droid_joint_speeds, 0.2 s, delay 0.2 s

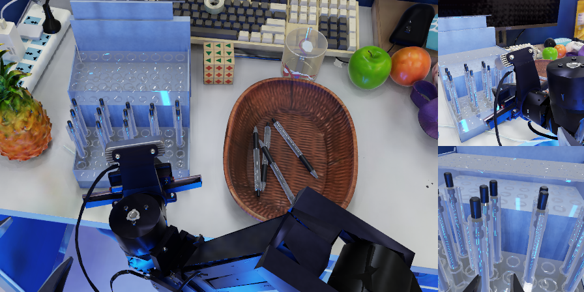R joints 58 130 69 52 48 5, 402 82 92, 98 15 -15, 16 -99 3, 21. L joints -19 3 1 2 15 2, 216 185 185, 83 -55 -2, -55 -83 -1, 88. Camera -3 -1 724, 55 -5 -83, -4 -100 4

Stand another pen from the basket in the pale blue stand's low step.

[-0.17, -0.42, -0.19, -0.64, -0.24, 0.16, 0.76, 0.00, 0.00, 0.00, 0.00, 0.00, 0.00, 0.00]
